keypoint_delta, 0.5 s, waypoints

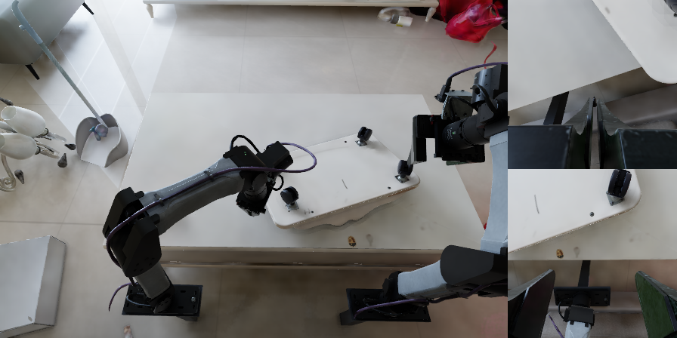R 414 546 380, 2 89 46, 100 0 -4, 87. L -8 718 325, 8 98 21, 91 1 -41, 5. Camera 849, -1 84 54, 100 1 0

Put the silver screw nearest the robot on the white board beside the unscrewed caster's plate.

L588473518509502465536502481
